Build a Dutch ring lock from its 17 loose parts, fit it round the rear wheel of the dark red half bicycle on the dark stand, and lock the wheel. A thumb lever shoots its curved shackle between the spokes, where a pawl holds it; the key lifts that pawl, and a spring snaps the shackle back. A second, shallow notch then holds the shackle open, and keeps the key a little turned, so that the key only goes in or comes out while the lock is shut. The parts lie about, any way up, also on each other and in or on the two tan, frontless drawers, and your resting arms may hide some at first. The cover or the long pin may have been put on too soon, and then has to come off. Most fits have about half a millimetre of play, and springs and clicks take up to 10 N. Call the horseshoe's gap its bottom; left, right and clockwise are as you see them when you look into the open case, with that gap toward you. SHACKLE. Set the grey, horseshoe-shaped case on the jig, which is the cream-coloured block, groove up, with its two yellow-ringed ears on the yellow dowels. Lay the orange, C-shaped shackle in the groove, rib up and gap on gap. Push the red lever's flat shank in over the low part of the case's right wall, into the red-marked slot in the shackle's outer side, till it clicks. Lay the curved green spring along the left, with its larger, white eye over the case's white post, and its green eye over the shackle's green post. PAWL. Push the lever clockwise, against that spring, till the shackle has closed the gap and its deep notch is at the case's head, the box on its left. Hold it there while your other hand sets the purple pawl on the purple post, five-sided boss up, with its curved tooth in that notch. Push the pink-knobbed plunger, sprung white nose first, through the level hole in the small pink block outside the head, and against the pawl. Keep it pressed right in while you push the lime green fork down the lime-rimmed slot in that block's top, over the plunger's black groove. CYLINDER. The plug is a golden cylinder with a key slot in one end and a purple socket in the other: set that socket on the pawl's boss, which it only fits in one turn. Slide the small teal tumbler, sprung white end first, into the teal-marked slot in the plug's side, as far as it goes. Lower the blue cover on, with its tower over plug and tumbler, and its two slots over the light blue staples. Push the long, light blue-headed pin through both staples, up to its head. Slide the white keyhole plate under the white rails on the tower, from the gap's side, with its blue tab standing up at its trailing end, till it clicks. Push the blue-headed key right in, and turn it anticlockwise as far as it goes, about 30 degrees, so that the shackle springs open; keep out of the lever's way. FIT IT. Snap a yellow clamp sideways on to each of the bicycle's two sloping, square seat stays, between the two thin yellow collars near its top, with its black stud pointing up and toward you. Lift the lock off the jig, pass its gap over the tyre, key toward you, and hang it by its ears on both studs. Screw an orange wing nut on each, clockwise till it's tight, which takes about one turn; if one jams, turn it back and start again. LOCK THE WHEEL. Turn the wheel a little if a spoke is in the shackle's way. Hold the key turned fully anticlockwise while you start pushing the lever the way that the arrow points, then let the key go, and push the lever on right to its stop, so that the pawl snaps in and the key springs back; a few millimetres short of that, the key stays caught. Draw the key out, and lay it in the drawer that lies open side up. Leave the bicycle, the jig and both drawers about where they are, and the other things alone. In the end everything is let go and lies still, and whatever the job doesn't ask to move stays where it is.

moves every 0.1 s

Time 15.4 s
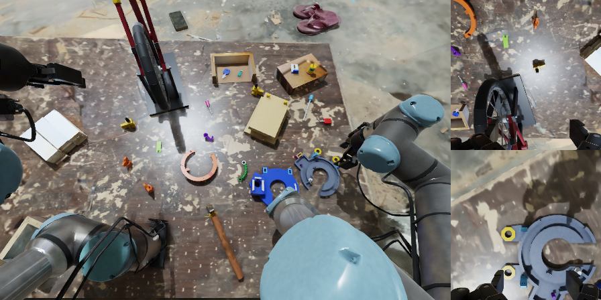C569 R611665303500600500455500411077 L407591317496588548400499494087

R503498501
hold
hold
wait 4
R499508500
R499514500
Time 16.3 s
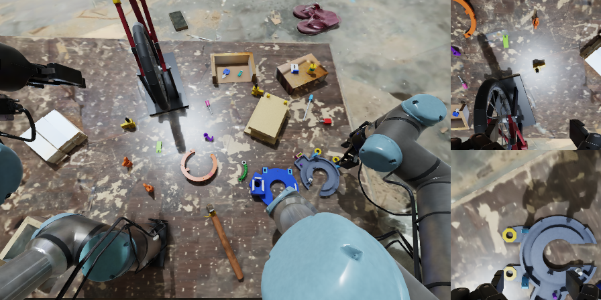C569 R611665303500600500455500411077 L407591317496588548400499494087

R499531500
R499545499
R499558499
R499566499
R499563499
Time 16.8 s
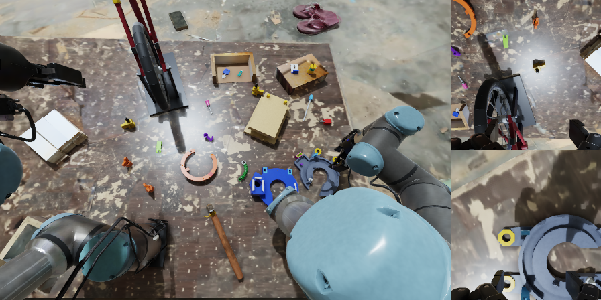C569 R611679303500600500455501411077 L407591317496588548400499494087

R499558499
R499546499
R499536499
R499528499
R499522499
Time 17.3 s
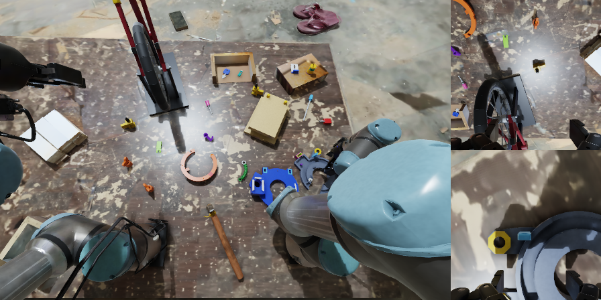C569 R611692303500600500455501411077 L407591317496588548400499494087

R499515499
R499510499
R499505499
R499503499
hold
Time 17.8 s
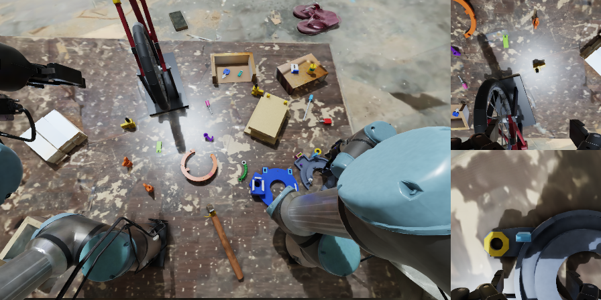C569 R611695303500600500455501411077 L407591317496588548400499494087

hold
hold
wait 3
R500500500500500500460
R500500500500500500460
R500500500500500500460
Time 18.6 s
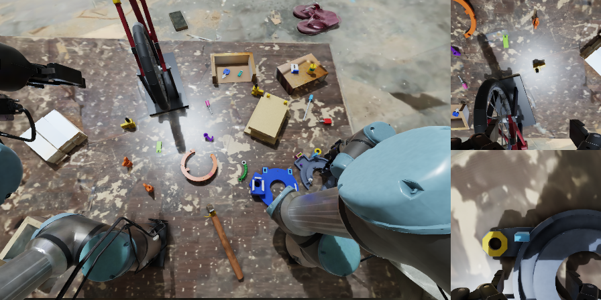C569 R611695303500600500455500411069 L407591317496588548400499494087

hold
R500500501500500500460
R500500500500500500460
R500500500500500500460
R500500500500500500460
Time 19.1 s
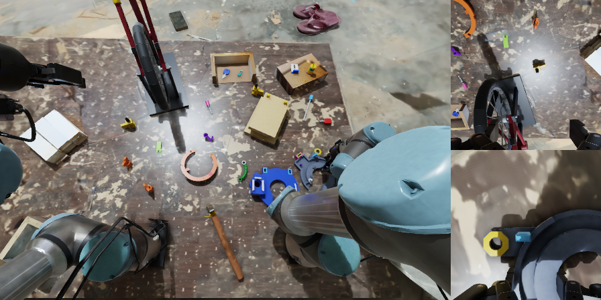C569 R611695303500600500455500411051 L407591317496588548400499494087

R500499500
R500499500
hold
hold
R501500501
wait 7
R500493499
R499487499
R499475500
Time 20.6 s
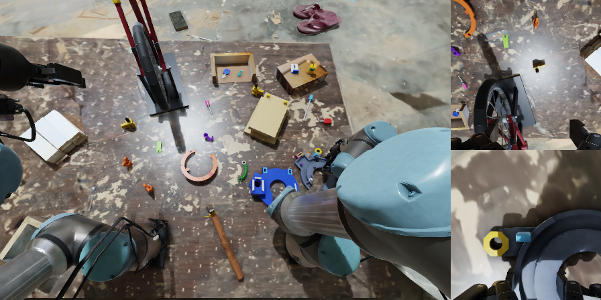C569 R611694303500600500455500411051 L407591317496588548400499494087

R498465501
R495458506
R491454510
R483450519
R476447526
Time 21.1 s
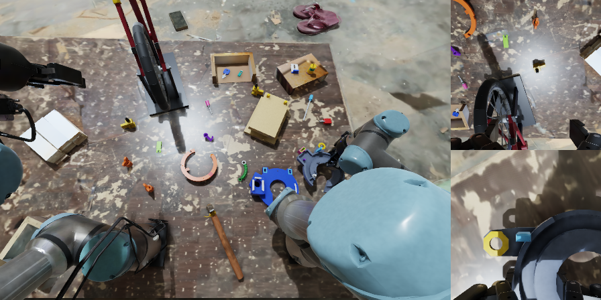C569 R609682306500600500455500411051 L407591317496588548400499494087

R470448533500499501490
R465449538
R463458540
R462466541
R460477543
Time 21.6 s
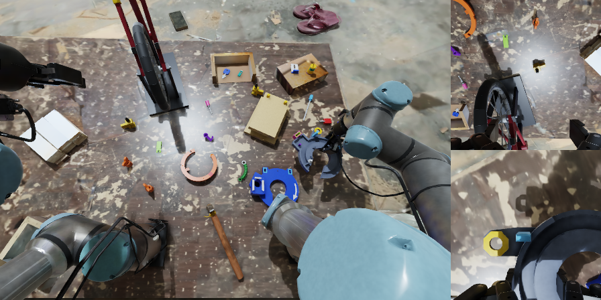C569 R600668317500600500456500410051 L407591317496588548400499494087

R457486546
R450492555500499500490
R443496563
R437498571
R432499576500499501490
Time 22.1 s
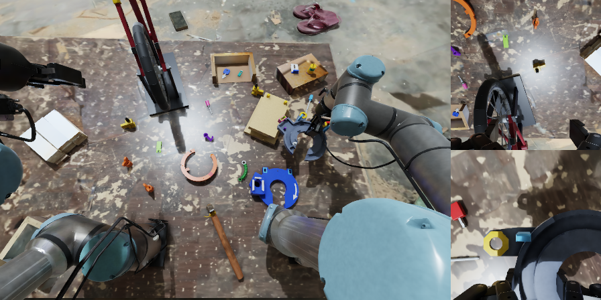C569 R584665334499600500457500410051 L407591317496588548400499494087

R430500578
R429501578500498501490
R434501571
R440502564
R451504552
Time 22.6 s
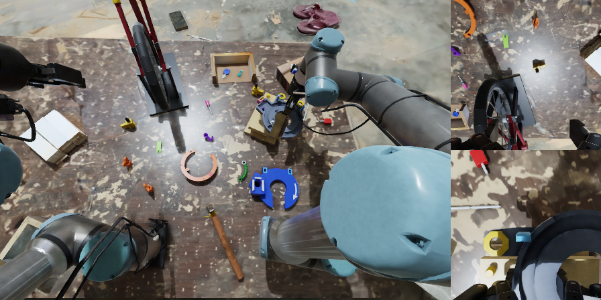C569 R565666356499600500458500409051 L407591317496588548400499494087

R461507541
R473513528
R482518519
R489521511
R494522506
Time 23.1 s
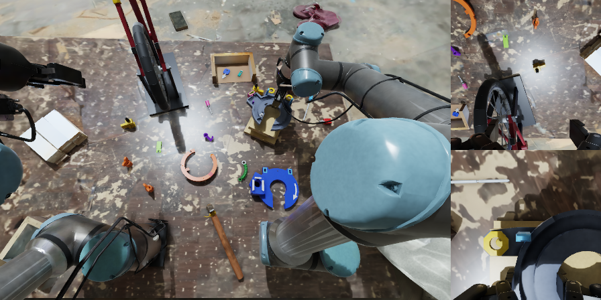C569 R556670364499600500459500409051 L407591317496588548400499494087

R497517503
R498512501
R499507499
R499504499
R499502499
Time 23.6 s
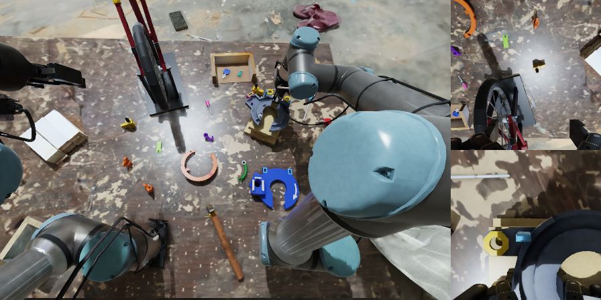C569 R556673365499600501459500409051 L407591317496588548400499494087

R499501499
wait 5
R500501499
R500502499
R500503499
R500504500
R500503500
R500504500
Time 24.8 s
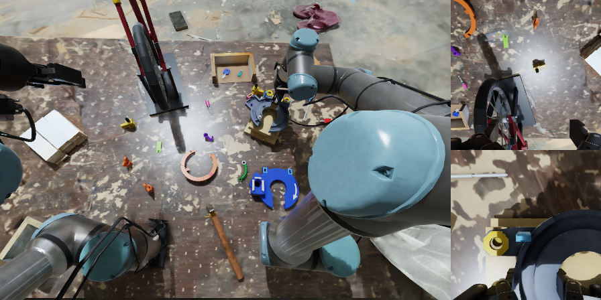C569 R556674364499600500458500409051 L407591317496588548400499494087

R500504500
R500504500
R500504501
R500504501
R500504501
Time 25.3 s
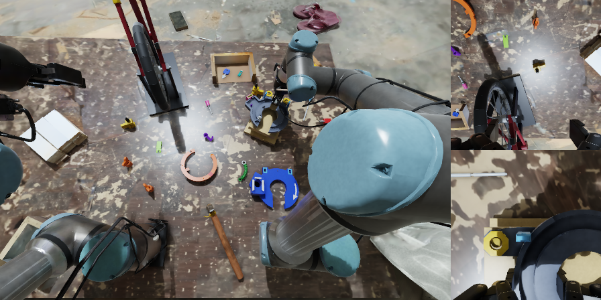C569 R556675364499600500458500409051 L407591317496588548400499494087

R500504501
R500504501
R500503501
R500502501
R500502500
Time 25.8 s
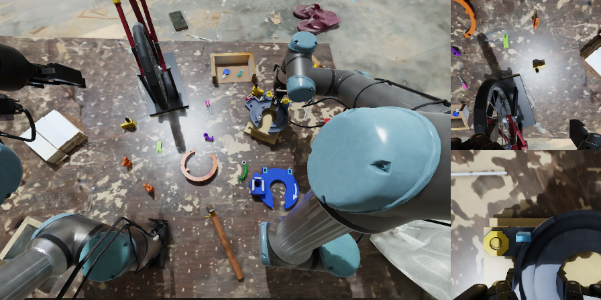C569 R556676365499600500458500409051 L407591317496588548400499494087

hold
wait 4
R500501500
R500502500
R500503500
R500504500
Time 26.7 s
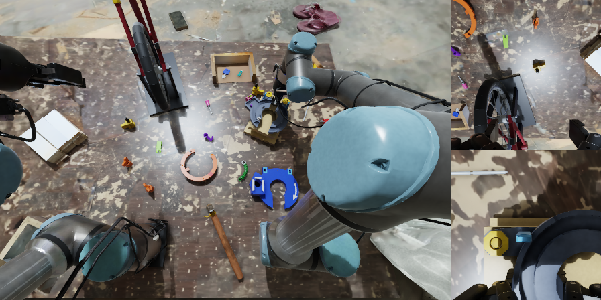C569 R556677365499600501458500409051 L407591317496588548400499494087

R500504499
R500504499
R500504499
R500505499500499500490
R500504499
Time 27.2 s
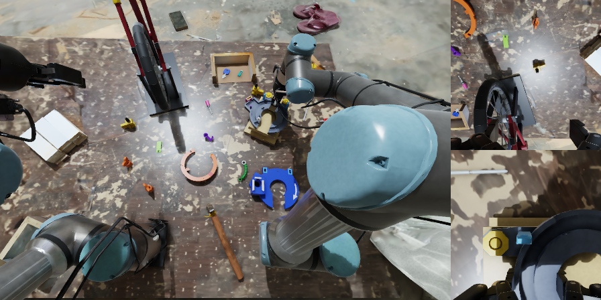C569 R556678365499600501458500409051 L407591317496588548400499494087

R500504499
R500504499
R500504499
R500505499
R500504499
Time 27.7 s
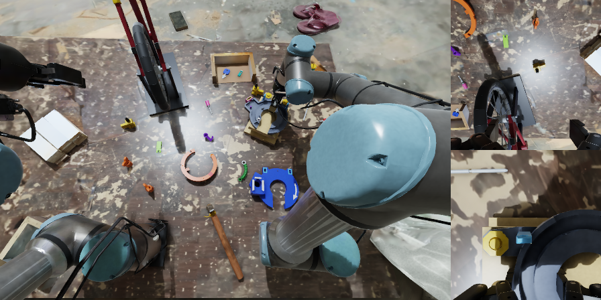C569 R556679365499600501459500409051 L407591317496588548400499494087

R500503499
R500502499
hold
hold
hold
R500501499500500501514
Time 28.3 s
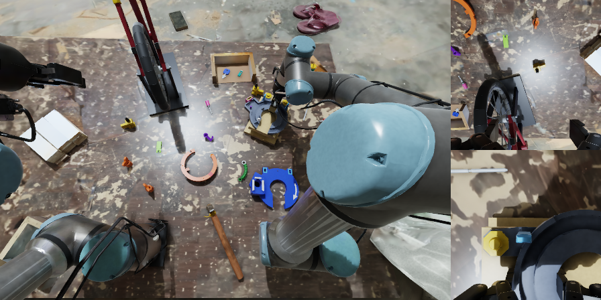C569 R556679365499600501459500409051 L407591317496588548400499494087

R500501499500500501512
R500501499500500501512
R500501499500500500512
R500500500500500500508
R501499501
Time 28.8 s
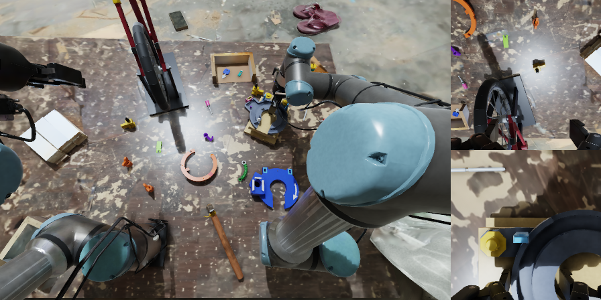C569 R556679364498600501459500409063 L407591317496588548400499494087

R501499502
R501499502
R501499501
R501499501
R500499501
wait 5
R500494499
R500488499
R499476499
R499466499
R496465497500499500480
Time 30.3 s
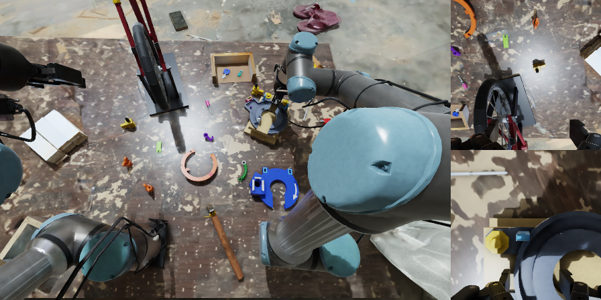C569 R556675364498600500459500409063 L407591317496588548400499494087

R493466494500499500480
R487472488500499500480
R482478483500498500490
R472485473499498500495
R463490465499497500500
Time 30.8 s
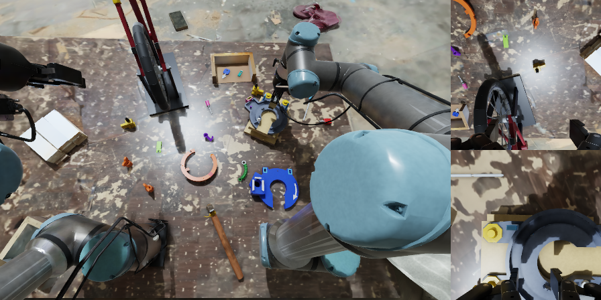C569 R551667361498600500461500408043 L407591317496588548400499494087

R451493452498496501500
R441494443497495501500
R432494435497494501500
R427495430497494501500
R424495427497494501500
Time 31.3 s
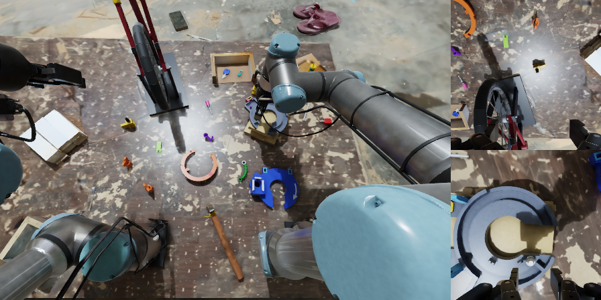C569 R534665344498600498466497406043 L407591317496588548400499494087

R422495425496494501500
R422495424496493502500
R422495424496493502500
R422495423496493502500
R422494423497493502500
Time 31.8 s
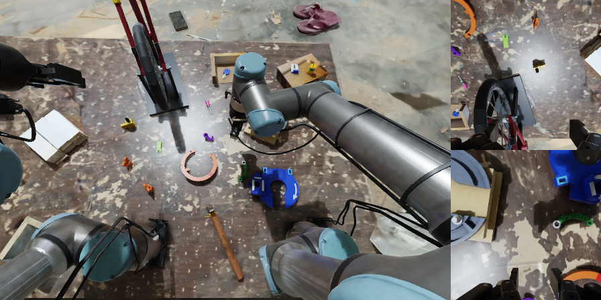C569 R510663321496600493473493404043 L407591317496588548400499494087

R422494423497493501500
R421494423497493501500
R424495426497494501500
R426495428497494501500
R434495437497495501500
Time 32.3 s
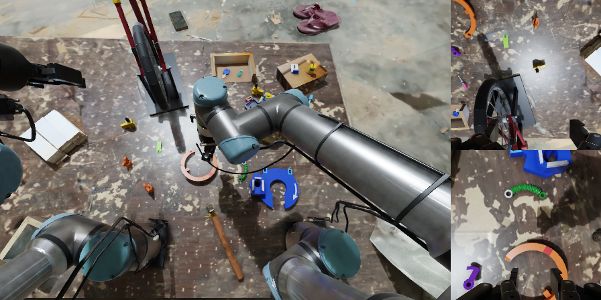C569 R487662299496599490480490403043 L407591317496588548400499494087

R442496444497495501500
R455497456497496501500
R466498467498497501500
R478499478
R487499487
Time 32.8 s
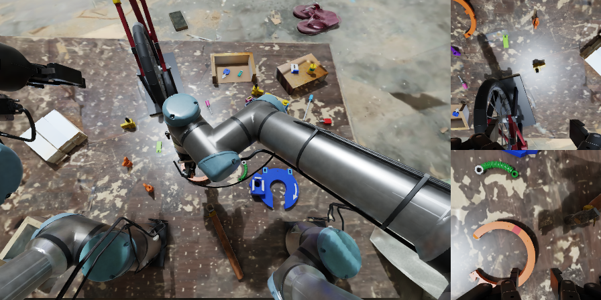C569 R475661286496599488485487402043 L407591317496588548400499494087

R493499493
R497500497
R498500498
hold
hold
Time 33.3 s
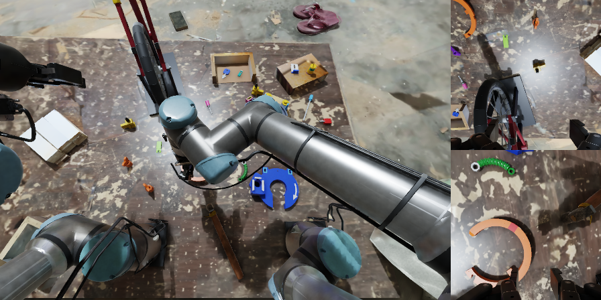C569 R473661285495599487485487402043 L407591317496588548400499494087

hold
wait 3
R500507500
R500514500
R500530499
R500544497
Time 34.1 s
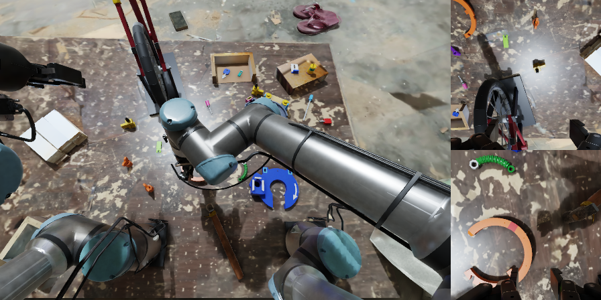C569 R473664285495599487485487402043 L407591317496588548400499494087

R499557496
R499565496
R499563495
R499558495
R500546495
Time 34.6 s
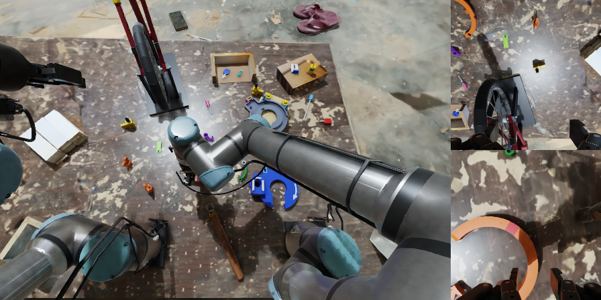C569 R473681284495599487485487402043 L407591317496588548400499494087

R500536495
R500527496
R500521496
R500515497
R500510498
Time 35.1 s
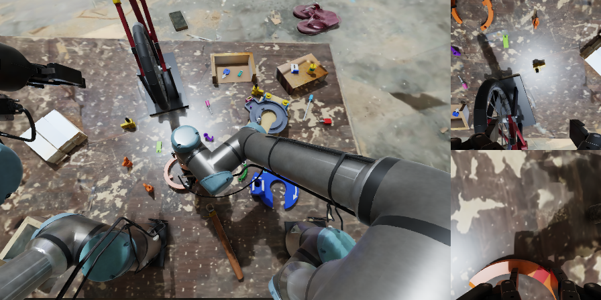C569 R472689283495599487485487402043 L407591317496588548400499494087

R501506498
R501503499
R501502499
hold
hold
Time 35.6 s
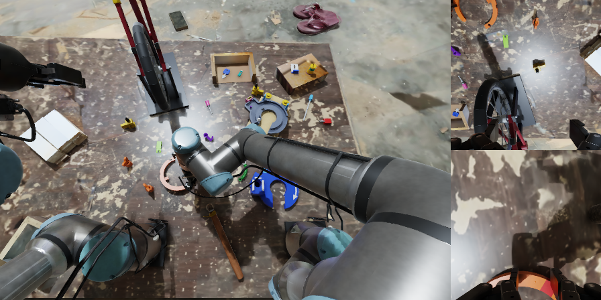C569 R472690282495599487485487402043 L407591317496588548400499494087

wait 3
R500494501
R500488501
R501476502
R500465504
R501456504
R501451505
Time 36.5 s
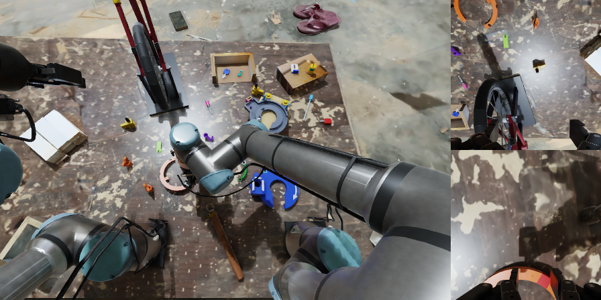C569 R473684283496599487485486402043 L407591317496588548400499494087

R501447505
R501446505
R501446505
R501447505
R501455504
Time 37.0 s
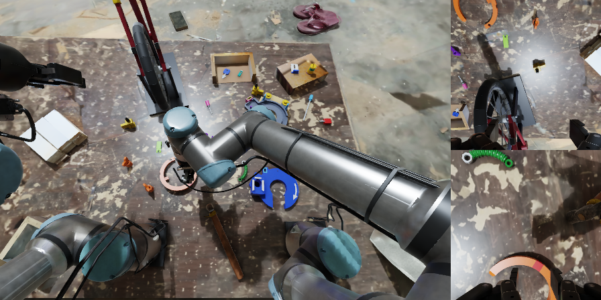C569 R473668284495599487485486402043 L407591317496588548400499494087

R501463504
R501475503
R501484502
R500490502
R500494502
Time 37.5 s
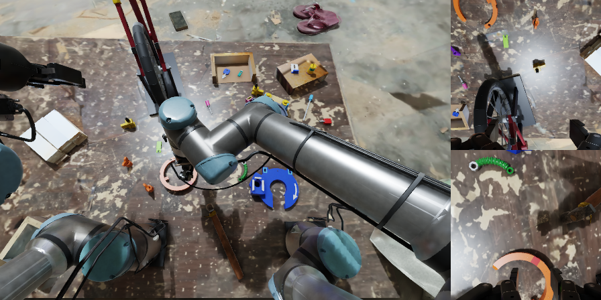C569 R473661284495599487485486402043 L407591317496588548400499494087

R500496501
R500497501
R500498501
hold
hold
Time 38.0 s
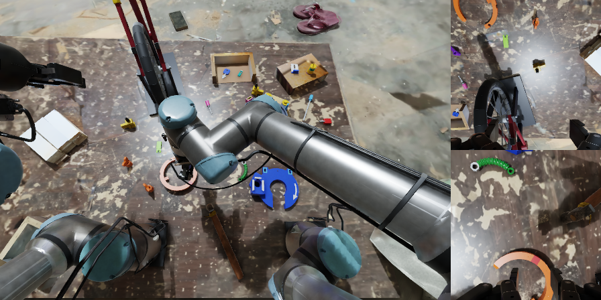C569 R473660285495599487485487402043 L407591317496588548400499494087

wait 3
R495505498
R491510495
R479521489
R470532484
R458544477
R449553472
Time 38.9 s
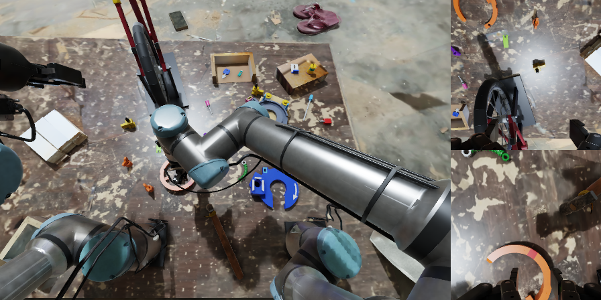C569 R467667282495599488485487402043 L407591317496588548400499494087

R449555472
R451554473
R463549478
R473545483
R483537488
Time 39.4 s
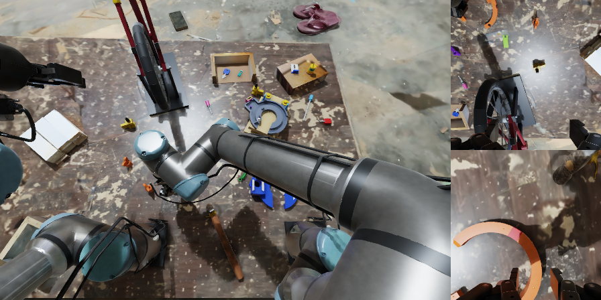C569 R454682275495599488485487402043 L407591317496588548400499494087

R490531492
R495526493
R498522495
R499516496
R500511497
